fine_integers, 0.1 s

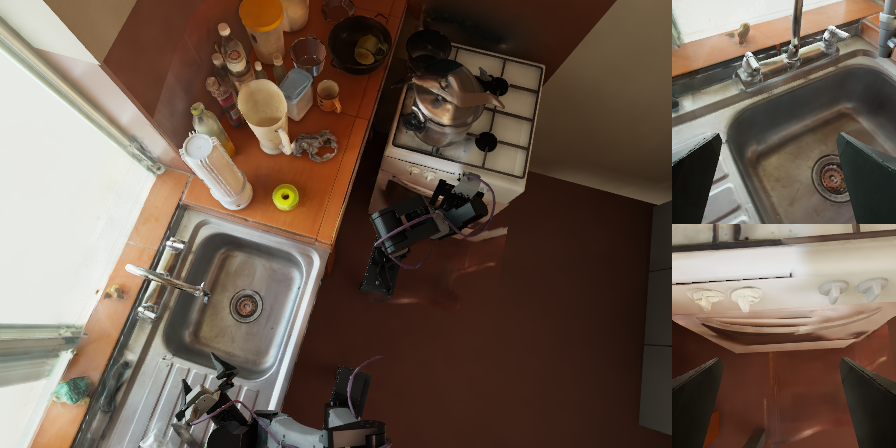R -155 -484 -3, -4 -88 -47, -100 5 -1, 86. L 378 216 151, 87 -49 -5, -49 -87 2, 87. Camera 84 23 1116, 8 -26 -96, -96 -29 0
-15542,-48418,-319,15099,-15980,9211,8640,37827,21620,15099,19856,-5079,18725,8654

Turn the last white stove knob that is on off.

done
